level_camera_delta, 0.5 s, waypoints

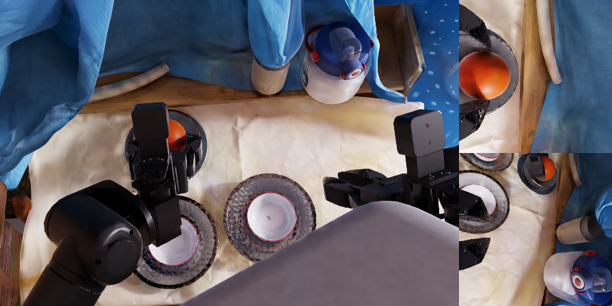R 165 732 224, -36 80 48, 91 20 36, 22. L -113 826 331, -6 70 71, 100 0 8, 67. Camera 887, 0 94 34, 100 0 0

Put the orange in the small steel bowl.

R500501500501502500500 L500517497500500500492
